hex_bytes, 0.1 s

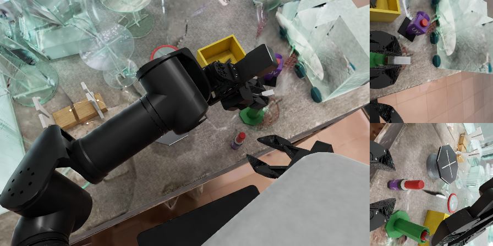R 186 754 168, -65 57 50, 61 0 79, 49. L 205 689 293, 70 69 19, 27 0 -96, 14. Camera 836, 0 95 30, 100 0 0

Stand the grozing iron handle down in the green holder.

8008008008008008007577F980B80A800800800FFF
